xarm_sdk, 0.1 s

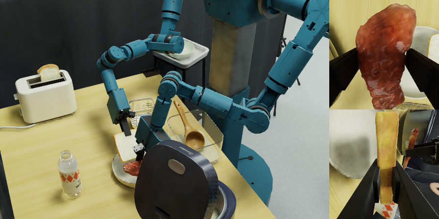R 522 -11 123, 25 82 -51, 9 51 86, 12. L 572 158 128, 30 -6 -95, -19 -98 0, 58. Base. Head -3 53. Camera 1152 980 1170, -49 -60 -62, -77 63 0
right.set_servo_cartesian([521.9, -11.4, 123.0, 120.8, 3.1, 165.2])
right.set_gripper_position(139)
left.set_servo_cartesian([571.8, 157.7, 127.9, -179.8, -18.0, -11.2])
left.set_gripper_position(691)
base.move(0.0, 0.0, 0.0)
head.move(-2.6, 52.6)

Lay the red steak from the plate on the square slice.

right.set_servo_cartesian([515.7, 10.5, 115.3, 117.9, 2.1, 164.9])
right.set_gripper_position(125)
left.set_servo_cartesian([572.7, 161.2, 128.5, -179.7, -17.8, -11.1])
left.set_gripper_position(202)
head.move(-2.5, 52.5)
